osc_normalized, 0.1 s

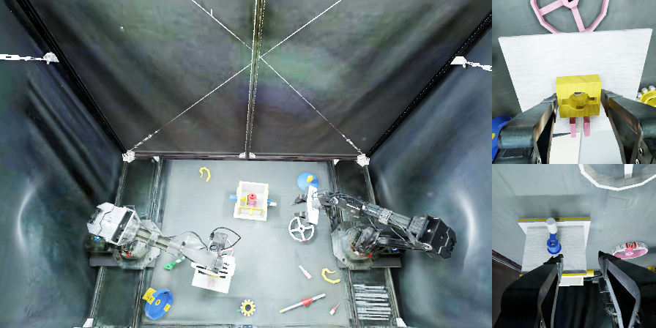R 126 -190 130, 7 56 -83, -99 10 -2, 35. L -115 132 124, 0 1 -100, -20 -98 -1, 44. Camera -230 48 1236, 46 -3 -89, 0 -100 3

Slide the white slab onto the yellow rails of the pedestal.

[0.000, 0.000, 0.000, 0.000, 0.000, 0.000, -0.16, 0.038, -0.044, 0.021, 0.002, 0.003, 0.003, 0.01]
